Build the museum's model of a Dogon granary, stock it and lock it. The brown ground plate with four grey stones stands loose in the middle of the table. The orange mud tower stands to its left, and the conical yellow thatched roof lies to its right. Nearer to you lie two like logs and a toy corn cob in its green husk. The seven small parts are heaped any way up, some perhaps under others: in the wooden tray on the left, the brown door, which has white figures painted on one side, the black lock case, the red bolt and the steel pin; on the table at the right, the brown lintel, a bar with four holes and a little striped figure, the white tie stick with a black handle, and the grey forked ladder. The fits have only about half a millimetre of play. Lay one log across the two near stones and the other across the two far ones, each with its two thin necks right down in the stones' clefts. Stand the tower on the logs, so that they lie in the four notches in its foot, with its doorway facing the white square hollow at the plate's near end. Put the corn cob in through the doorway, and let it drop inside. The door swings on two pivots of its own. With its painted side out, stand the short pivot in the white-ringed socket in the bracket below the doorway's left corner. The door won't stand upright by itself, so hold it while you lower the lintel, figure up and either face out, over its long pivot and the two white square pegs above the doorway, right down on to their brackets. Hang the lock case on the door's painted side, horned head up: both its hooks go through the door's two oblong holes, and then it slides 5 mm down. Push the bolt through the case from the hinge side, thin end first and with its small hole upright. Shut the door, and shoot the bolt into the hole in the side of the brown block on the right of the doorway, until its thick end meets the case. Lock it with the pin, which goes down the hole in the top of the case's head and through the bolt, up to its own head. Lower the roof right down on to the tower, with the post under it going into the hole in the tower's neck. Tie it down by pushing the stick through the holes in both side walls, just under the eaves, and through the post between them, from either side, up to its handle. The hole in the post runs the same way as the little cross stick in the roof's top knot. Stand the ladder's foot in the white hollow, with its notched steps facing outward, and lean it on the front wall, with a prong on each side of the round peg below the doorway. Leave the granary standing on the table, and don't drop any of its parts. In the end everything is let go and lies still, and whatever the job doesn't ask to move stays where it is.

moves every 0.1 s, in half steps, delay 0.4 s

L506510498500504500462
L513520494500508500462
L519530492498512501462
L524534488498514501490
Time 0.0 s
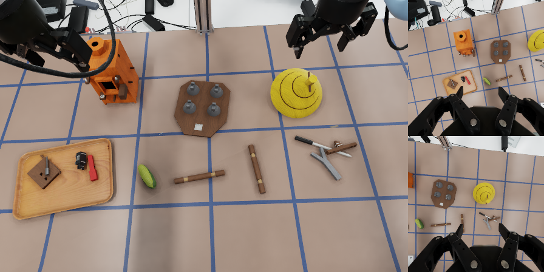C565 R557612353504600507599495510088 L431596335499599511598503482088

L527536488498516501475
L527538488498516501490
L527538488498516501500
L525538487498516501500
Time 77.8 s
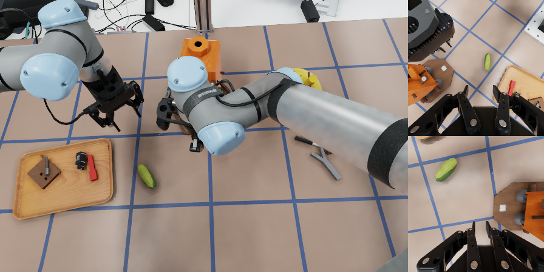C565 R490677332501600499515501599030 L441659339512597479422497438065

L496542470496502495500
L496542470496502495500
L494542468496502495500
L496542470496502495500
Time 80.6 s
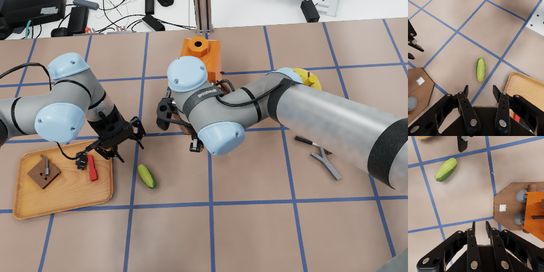C565 R490677332501600499515501599030 L439680324519594473419500441065

L501512492497500497500
L501512492
L501510494
L501508494
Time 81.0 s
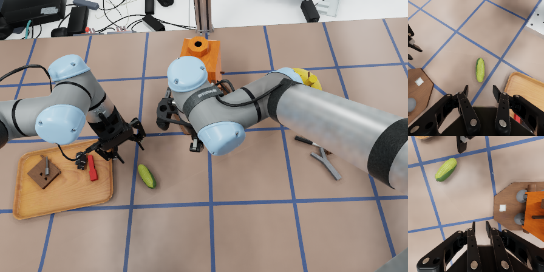C565 R490677332501600499515501599030 L439681323519594473419500442065

L500508497
L500506497
L500506497
L500504497
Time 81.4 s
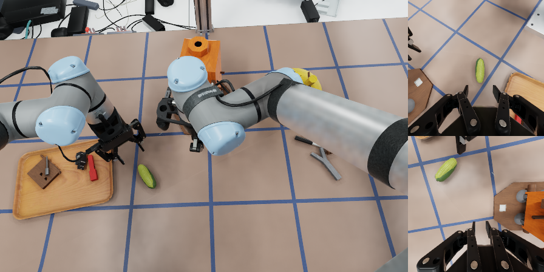C565 R490677332501600499515501599030 L439682323520594473419500442065

hold
hold
hold
hold
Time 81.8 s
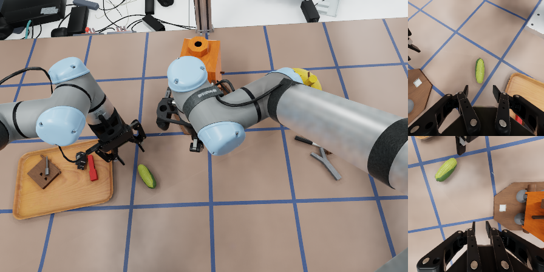C565 R490677332501600499515501599030 L439682323520594472419500442065

hold
L502510499501500502479
L503522495501498502479
L505534493501498502479
L507542489
L505540491500498500491
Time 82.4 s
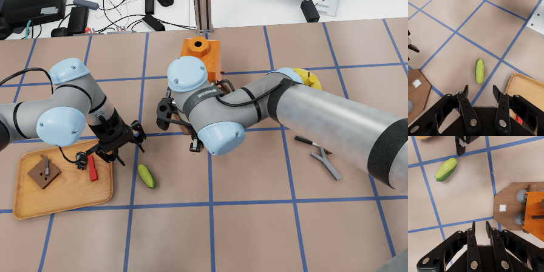C565 R490677332501600499515501599030 L439683322520594472419500442065

L507542489
L508542488
L510544487
L509536489
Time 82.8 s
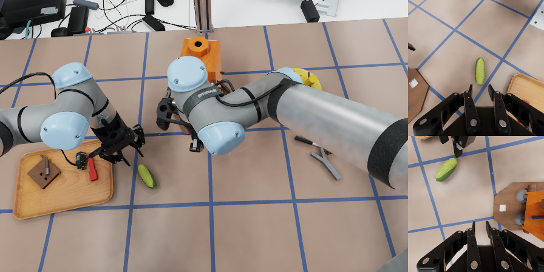C565 R490677332501600499515501599030 L439686322520594473419500441044

L508534491
L508532491
L506524492
L505516493
